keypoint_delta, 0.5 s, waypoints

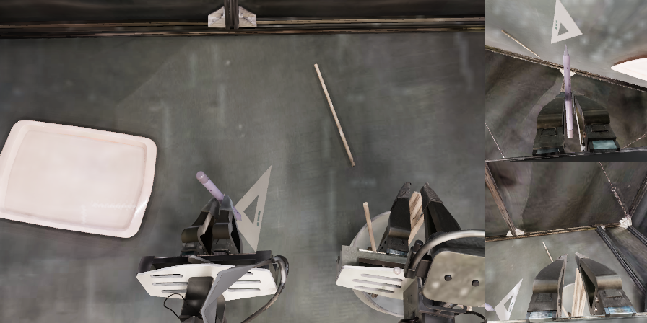R 178 509 120, 14 29 95, 99 -2 -14, 10. L -27 596 127, 13 50 86, -95 30 -4, 8. Camera 703, 0 96 29, 100 0 0

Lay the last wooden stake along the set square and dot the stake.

R503476587462573460454573472 L500500500507498501492503500
